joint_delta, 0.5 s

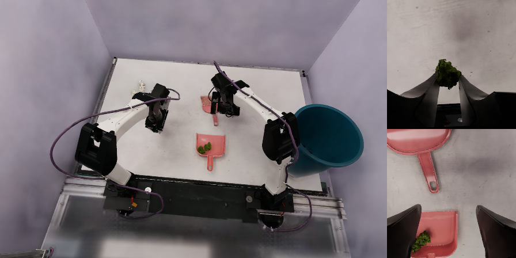R joints 33 115 96 -55 14 32, 370 -94 96, 37 -5 -93, -3 -100 4, 74. L joints -22 88 63 -53 -4 -12, 262 212 90, 23 0 -97, -15 -99 -3, 24. Camera -161 19 947, 46 3 -89, 8 -100 1

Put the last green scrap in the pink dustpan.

R450571584500555576501 L395606608486484318498
